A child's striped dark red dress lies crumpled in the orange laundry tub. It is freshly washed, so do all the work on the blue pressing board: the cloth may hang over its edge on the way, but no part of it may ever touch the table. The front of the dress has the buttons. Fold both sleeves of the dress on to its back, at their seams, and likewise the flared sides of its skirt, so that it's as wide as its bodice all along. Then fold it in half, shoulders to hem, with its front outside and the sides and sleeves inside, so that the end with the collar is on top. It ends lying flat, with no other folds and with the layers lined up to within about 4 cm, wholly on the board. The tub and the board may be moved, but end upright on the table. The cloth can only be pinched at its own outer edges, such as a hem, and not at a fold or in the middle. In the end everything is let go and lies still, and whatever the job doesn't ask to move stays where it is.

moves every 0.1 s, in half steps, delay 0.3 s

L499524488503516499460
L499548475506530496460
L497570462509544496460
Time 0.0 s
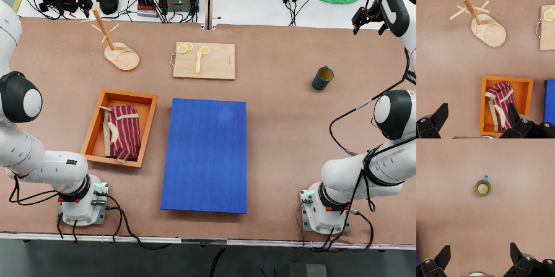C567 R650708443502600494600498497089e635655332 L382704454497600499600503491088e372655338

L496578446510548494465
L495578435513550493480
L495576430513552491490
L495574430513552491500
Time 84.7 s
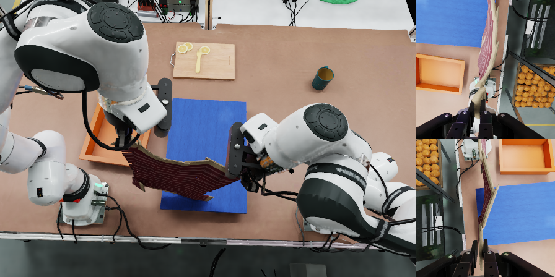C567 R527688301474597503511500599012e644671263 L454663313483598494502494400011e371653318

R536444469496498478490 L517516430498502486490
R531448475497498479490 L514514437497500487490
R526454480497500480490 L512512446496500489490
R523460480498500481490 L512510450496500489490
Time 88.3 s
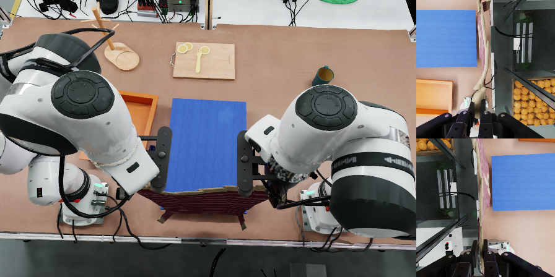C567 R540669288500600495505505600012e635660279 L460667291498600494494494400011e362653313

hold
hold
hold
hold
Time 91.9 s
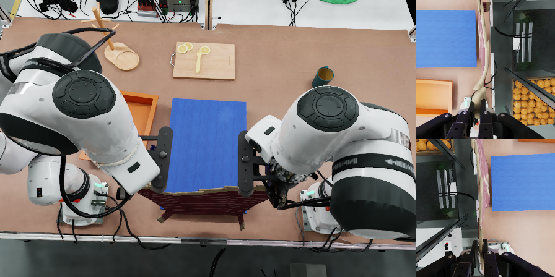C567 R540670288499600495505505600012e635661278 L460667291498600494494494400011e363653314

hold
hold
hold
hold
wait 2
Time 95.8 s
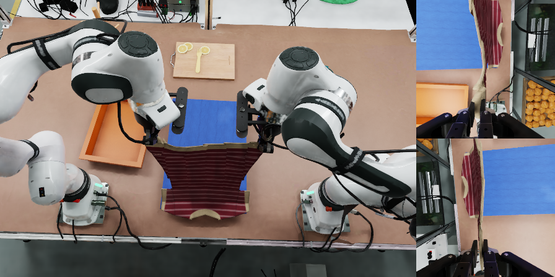C567 R543702330496599489507511599012e641662276 L464698334495599487494487401011e355654317

R500546565495494493490 L491558567
R500550570493494492490 L494562569497500496490
R499554572493494492490 L496564570496500495490
R499560578492494494490 L499572576495500497490
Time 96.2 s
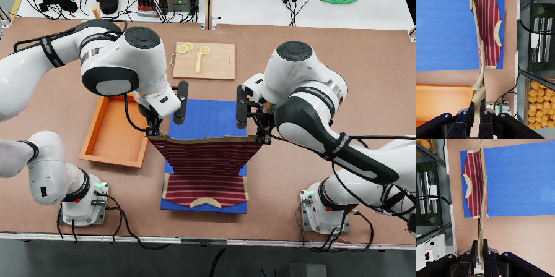C567 R544709338495599486507514599012e640661279 L463705341496599484495484401011e355654317

R499548564494494495490 L500562565
R500552565494494495490 L501566564495500497490
R500554567495494493490 L503568564495500497490
R501562572495494493490 L503574569494500499490
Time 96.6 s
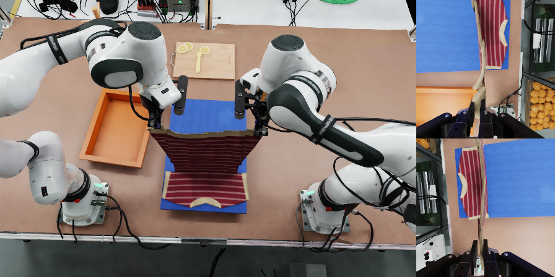C567 R544718347495598481507519598012e637658284 L463714351496598480495480402011e357654319

R500552561495494493490 L502562557
R500556563494494495490 L502566557495500497490
R499558564494492495490 L504568558493500496490
R500566570494492495490 L504576563493500496490
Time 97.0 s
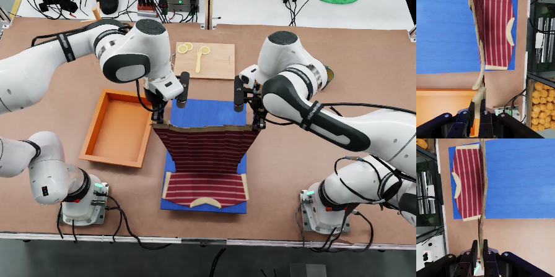C567 R545727355495597477507523597012e634656289 L463723360495597477495477403011e361653321

R500554558495492493490 L501564550493500496490
R499558560494492495490 L503566551493500496490
R497560563494492495490 L505568552491500495490
R498568571494492495490 L506576559491500495490
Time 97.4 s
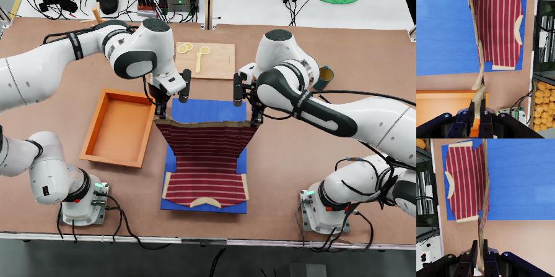C567 R545735363495596474507526596012e631655296 L464732368494596474495474404011e366653324

R497556559494492495490 L504564549492500494490
R497558559492492494490 L504568549491498495490
R497562563492492494490 L505568552491498495490
R496566570491492495490 L506574559491498495490
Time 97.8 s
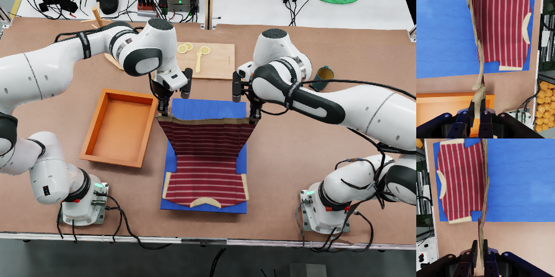C567 R546743370495596471507529595012e628654303 L464741375494596471494471404011e372653327

R492552559493492496490 L506558550493500496490
R492554561490492497490 L506560555491500495490
R491554565488490496490 L509560558488500496490
R491558571488490496490 L510566564488498496490
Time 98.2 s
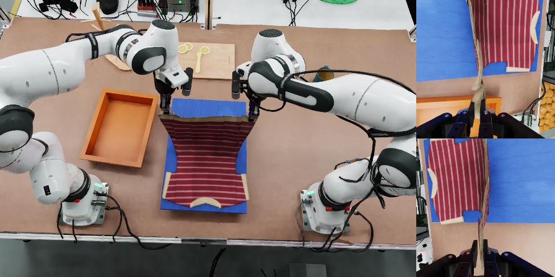C567 R547754378495594467508533594012e624653314 L464752383494594467495467406011e379654331

R488566577484490496490 L510572573486498497490
R487572579481492497490 L511578575484498496490
R485568573480492499490 L511572571484500496490
R484570575479492501490 L509572570481500497490
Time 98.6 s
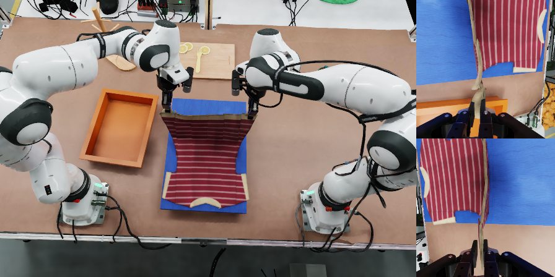C567 R548763385496593462508538592012e621655326 L464761390494592461495461408011e389657337

R486570576478490500490 L508572567480500499490
R487558565482490500490 L505558556480500499490
R486560563479490498490 L505562556479500501490
R488562559476490499490 L505564556478500500490
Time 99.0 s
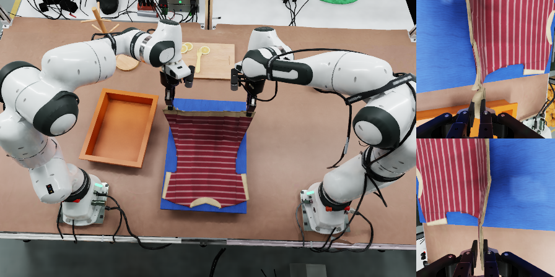C567 R548773394495589454508546588012e617659340 L465772399495588453495453412011e400663345

R489548548480490499490 L503550547480500499490e541558570
R490548546480490499490 L504550545483500498490e534558569
R492544543482490500490 L505544538483498498490
R493538541484490501490 L505538534484498496490
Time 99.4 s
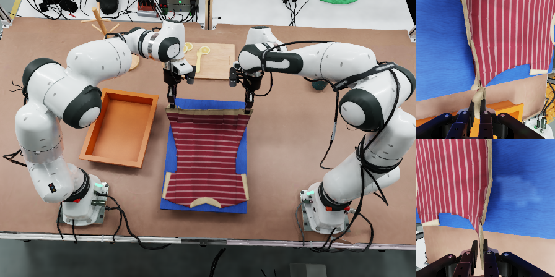C567 R548781400495585447507553584012e614665352 L465780405493584446495446416011e407670353

R493530535487490500490 L504528527487498495490
R494526530488492501490 L505524525488500496490
R495522527489492499490 L503518520490500497490
R496518525491492500490 L504516518491500495490
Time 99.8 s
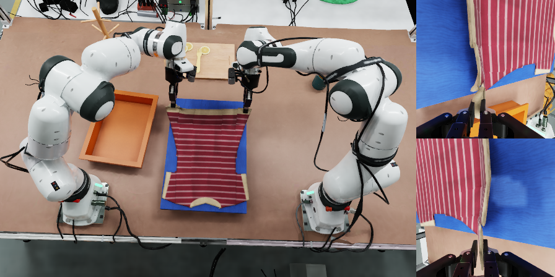C567 R547788404494581441507559580012e612671361 L466787410493580441496440420011e412677361

R497516523491490500490 L503514517493498496490
R495516522491490500490 L501514516493498496490
R495518522491490500490 L501514516491498495490
R495520522493492501490 L501514516491498495490
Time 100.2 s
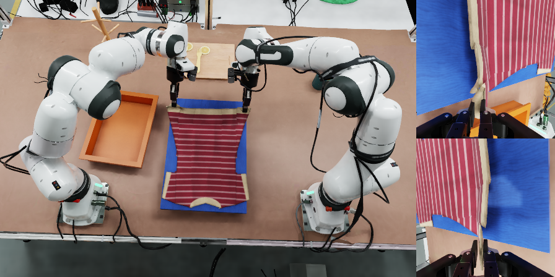C567 R547790406494579439507561579012e611675365 L466790412492579439495438422011e414682365

R497516519493492501490 L500512513494498495490
R499510515495492502490 L499508511494498495490
R498506513496490500490 L501502507496498495490
R499502511496490500490 L500498504496498495490
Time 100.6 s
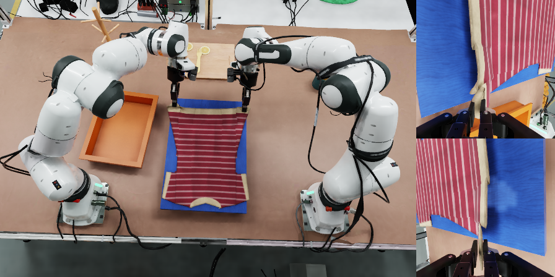C567 R547793408494578437507563578012e611677368 L466792413492577437495437423011e415684366

R497502510496492500490 L500496504496498495490
R497502510496492500490 L498496504496498495490
R495504511497494501490 L497498505
R494502508 L498500504
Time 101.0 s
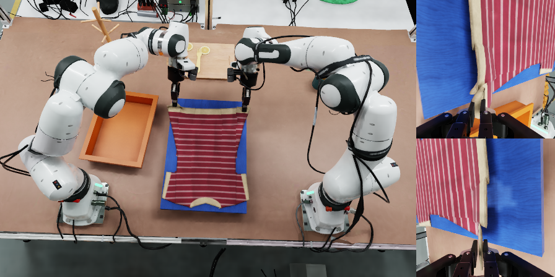C567 R547793408495577437506563577012e611679369 L467793414492577437495436423011e415685367

R495500506
R496498503
hold
R501496498
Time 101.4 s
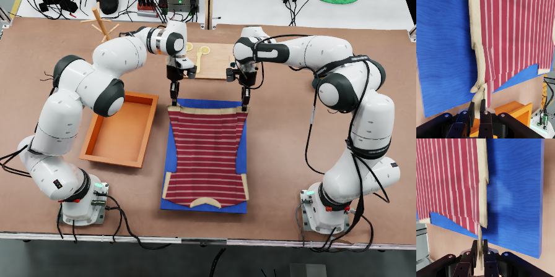C567 R547794409496577436504564576012e611681371 L466792415494576435495435424011e415686368

R502498496
R502498496
R504498497
R504498497
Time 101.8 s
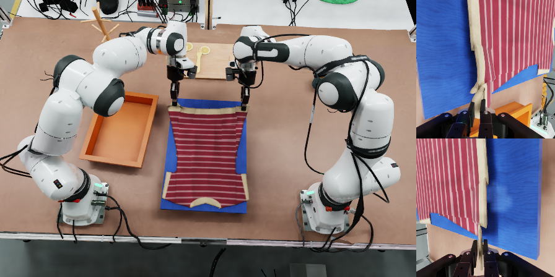C567 R546793410496576436504565576012e611681371 L467792414494576435494435424011e415686369

R504498497
R504498497
R504498497
R504498497501500498519 L498500499502500501519
R504498497501500498519 L498500499502500501519
R502498496500500500519 L498500499502500501519
R502498496500500500509 L497500501502498501510
R502498496
R502498496
